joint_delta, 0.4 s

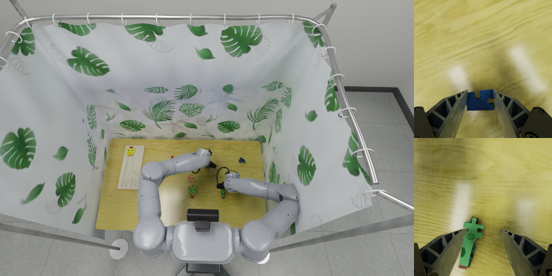R joints -20 -40 -18 -111 128 20 -56, 353 -131 43, 22 4 -97, 17 -99 -1, 44. L joints 13 -75 20 -69 -126 37 37, 494 -6 44, 26 -12 -96, -42 -91 0, 34. Camera -84 -14 1407, 50 1 -87, 3 -100 0

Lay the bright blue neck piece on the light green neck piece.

R522520519594390668656499 L494575489351436418621493
